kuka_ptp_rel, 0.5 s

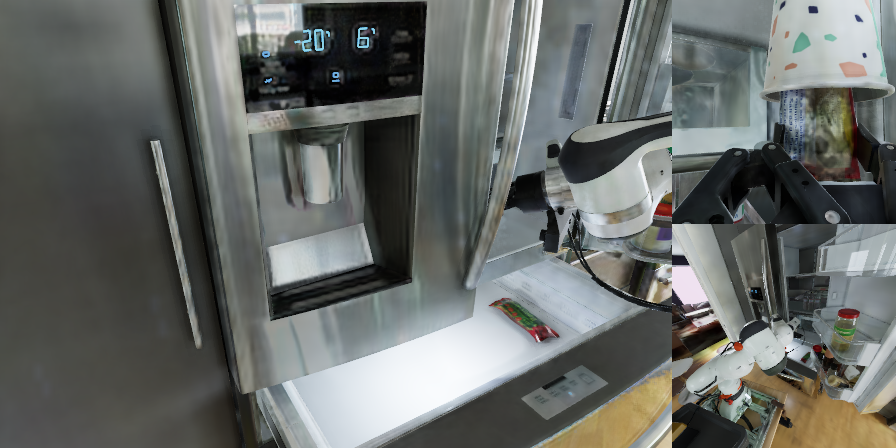R joints 86 -61 -99 -131 14 197 -78, 679 -204 143, 90 18 -39, -20 98 0, 56. Camera 258 554 501, 66 -62 -43, -69 -72 -3

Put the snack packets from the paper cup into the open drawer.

PTP_REL {A1 -1.39, A2 3.34, A3 2.11, A4 0.04, A5 1.60, A6 -1.87, A7 1.76}
GRIP(16.7)
